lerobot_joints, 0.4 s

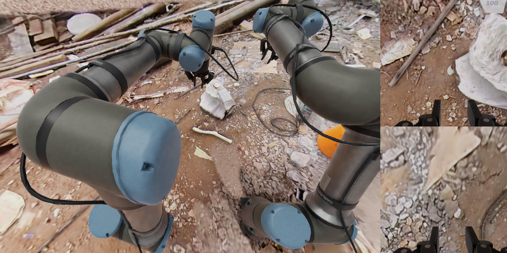R joints -87 -130 -61 -79 92 47, 763 -369 156, 0 0 -100, -70 -72 0, 35. L joints -104 -114 -86 -71 91 0, 581 -4 158, -1 0 -100, -25 -97 0, 34. Camera 80 9 776, 40 3 -92, 4 -100 -2
{"right_j1.pos": -87.1, "right_j2.pos": -130.2, "right_j3.pos": -61.4, "right_j4.pos": -78.7, "right_j5.pos": 91.7, "right_j6.pos": 46.9, "right_grip.pos": 39, "left_j1.pos": -104.5, "left_j2.pos": -114.0, "left_j3.pos": -86.5, "left_j4.pos": -71.3, "left_j5.pos": 90.8, "left_j6.pos": -0.2, "left_grip.pos": 39}

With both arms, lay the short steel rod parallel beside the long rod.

{"right_j1.pos": -82.0, "right_j2.pos": -144.9, "right_j3.pos": -42.8, "right_j4.pos": -82.3, "right_j5.pos": 91.7, "right_j6.pos": 57.6, "right_grip.pos": 39, "left_j1.pos": -95.9, "left_j2.pos": -113.2, "left_j3.pos": -93.5, "left_j4.pos": -64.0, "left_j5.pos": 91.6, "left_j6.pos": 36.5, "left_grip.pos": 39}
